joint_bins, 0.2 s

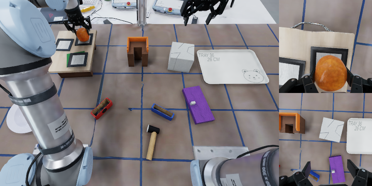R joints 92 -90 88 -96 -89 -2, 528 -211 358, 11 2 -99, 8 -100 -1, 82. L joints -81 -123 -74 -73 90 0, 723 353 153, 0 0 -100, 15 -99 0, 61. Camera 4 -2 725, 49 2 -87, 2 -100 -1

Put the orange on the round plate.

128 128 128 128 128 128 255 128 129 131 123 128 128 63
